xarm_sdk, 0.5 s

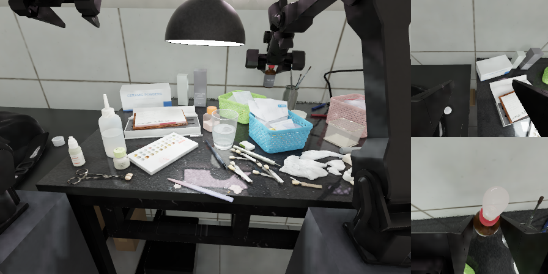R 580 -243 137, 75 -7 -66, -9 -100 0, 35. L 351 294 283, 78 -2 -62, -1 -100 2, 86. Camera -213 -55 291, 87 5 -48, 6 -100 1
right.set_servo_cartesian([579.6, -243.0, 137.0, -179.9, -48.6, -5.2])
right.set_gripper_position(346)
left.set_servo_cartesian([351.5, 294.4, 282.9, 178.1, -51.5, 0.8])
left.set_gripper_position(850)

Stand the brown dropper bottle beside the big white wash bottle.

right.set_servo_cartesian([573.7, -244.0, 149.8, -180.6, -49.6, -0.8])
right.set_gripper_position(239)
left.set_servo_cartesian([351.5, 294.5, 282.9, 178.1, -51.5, 0.9])
